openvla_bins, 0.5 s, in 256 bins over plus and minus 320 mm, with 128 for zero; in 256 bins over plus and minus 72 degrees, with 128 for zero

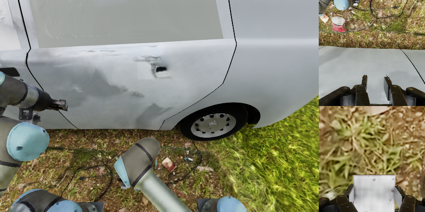R -260 615 1210, -11 67 74, -99 -10 -6, 69. L -422 8 640, -2 22 98, -100 1 -2, 31. Camera 1409, 2 -65 -76

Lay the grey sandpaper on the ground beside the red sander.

121 97 92 129 114 141 172 128 128 128 128 128 128 89
